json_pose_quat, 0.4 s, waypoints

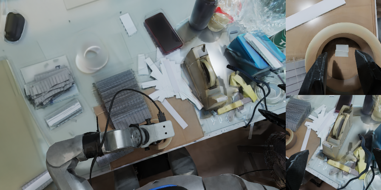R 160 -350 234, 70 42 -57, 47 -88 -8, 82. L 176 -59 43, -3 -52 -85, -100 7 -1, 33. Camera 157 1 837, 19 -6 -98, -31 -95 0
{"right": {"position": [0.160, -0.350, 0.234], "rotation": [0.144, -0.864, -0.197, -0.441], "gripper": 0.082}, "left": {"position": [0.176, -0.059, 0.043], "rotation": [0.197, 0.655, -0.704, 0.189], "gripper": 0.033}}

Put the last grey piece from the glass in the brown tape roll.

{"left": {"position": [0.220, 0.006, 0.084], "rotation": [0.178, 0.748, -0.603, 0.215]}}
